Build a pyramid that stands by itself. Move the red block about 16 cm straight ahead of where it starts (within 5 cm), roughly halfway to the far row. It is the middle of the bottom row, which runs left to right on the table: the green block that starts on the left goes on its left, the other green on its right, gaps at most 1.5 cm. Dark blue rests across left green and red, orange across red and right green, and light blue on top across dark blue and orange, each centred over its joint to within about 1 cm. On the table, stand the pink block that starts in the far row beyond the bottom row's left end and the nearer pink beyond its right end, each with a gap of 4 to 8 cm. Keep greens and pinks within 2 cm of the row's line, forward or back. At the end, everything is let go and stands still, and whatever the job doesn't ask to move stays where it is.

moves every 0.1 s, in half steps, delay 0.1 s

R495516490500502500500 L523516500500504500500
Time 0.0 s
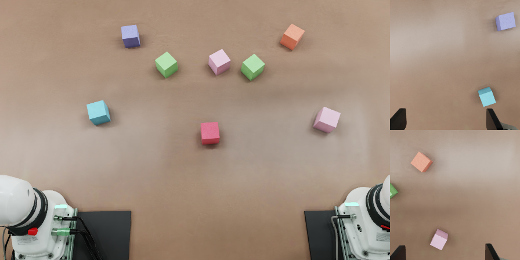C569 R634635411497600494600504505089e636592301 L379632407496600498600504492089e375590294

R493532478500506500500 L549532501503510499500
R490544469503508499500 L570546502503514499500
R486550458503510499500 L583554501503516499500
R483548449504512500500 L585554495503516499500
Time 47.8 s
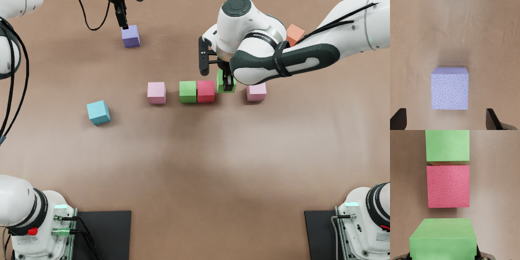C569 R524732381500600500498500600059e613609323 L432727444500600499516499401089e386622339

L498496495
R503498497 L496498494
R503498497 L496498494
R503498497 L496498494
R503498497 L496498494
R505498498 L496498494
R504498500 L496500494
R505498498 L496500494
R503498497 L496498494
R503498497 L496498494
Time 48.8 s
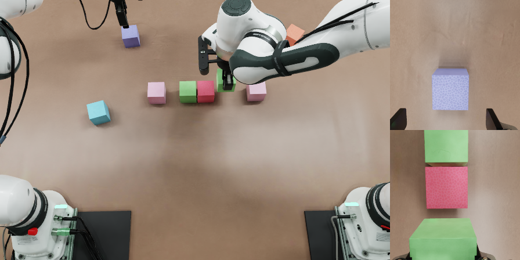C569 R524732381500600500497500600059e613609324 L432727444500600500516499401089e386622339

R503498497 L497498497
R503498497
R503498497
R503498497 L497502503
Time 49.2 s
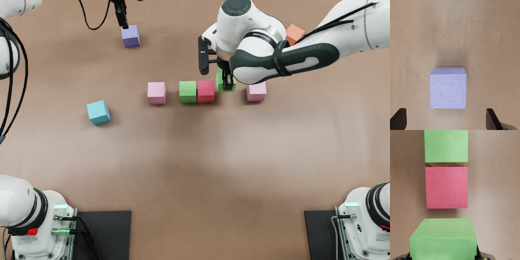C569 R524732381500600500497500600059e613609324 L432726443500600499515499401089e386622338

R503498499 L499502504
L500502504
L501502503
L503502503
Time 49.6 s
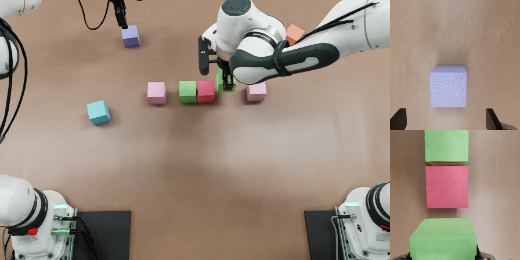C569 R524732381500600500497500600059e613609324 L431726443500600499516499401089e385621338

L503502503
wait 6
R501524498 L501530503
R501548498 L500560504
R498570499 L500586504
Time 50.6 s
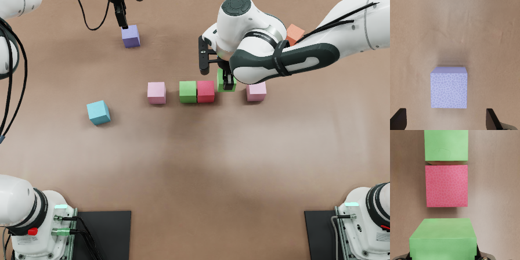C569 R525732381501600500497500600059e613609324 L431727443500600500516500401089e385622338

R489582500 L502596505
R483574504 L504580506
R481568506 L505566508
R480558508 L503550510
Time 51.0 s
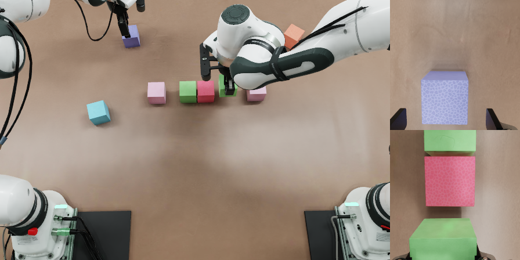C569 R526740380502600499496501600059e611611325 L431740443502600499516498401089e385626341

R479548509502504505490 L502540511
R479542509502504505490 L500532511
R479538511503504503490 L500530511
R479532511503504503490 L500524513
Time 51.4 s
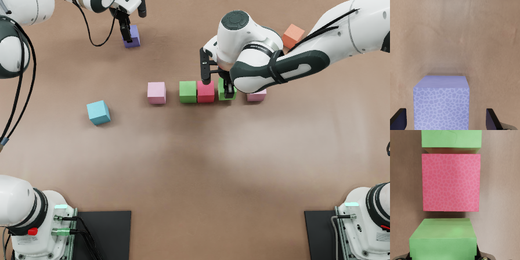C569 R526745380502600498496502600059e610614327 L432746442502600498516498401089e386629343

R479532511503504503490 L500522513502502505500
R477532511503506503490 L500522513502502505500
R476534512503506503490 L500524513502502505500
R476536512505506504490 L501526515504502506500
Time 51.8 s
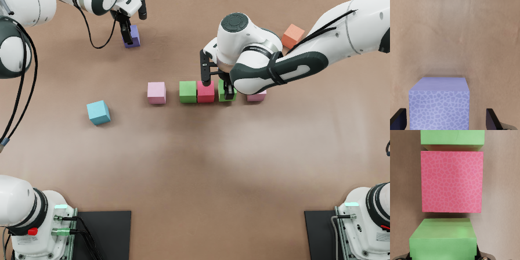C569 R526746379502600498496502600059e610614328 L432748442503600498516498401089e386630343

R475532514505504504490 L501520515504502506500
R476528512502504505490 L499516515504502506500
R476524512502504505490 L499510515502502505500
R478520513502504505490 L499506515502502505500
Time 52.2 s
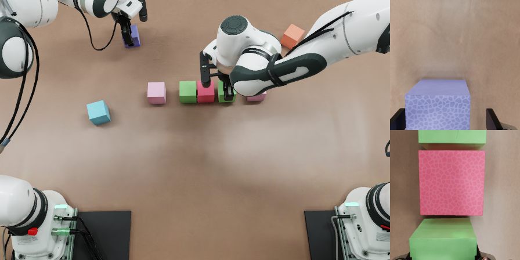C569 R526748379502600499496501600059e609615329 L432751442503600498516498401089e386631344

R478520513503504503490 L499506515502502505500
R478520513503504503490 L499506515502502505500
R479518509 L499504515
R483516506 L502504511
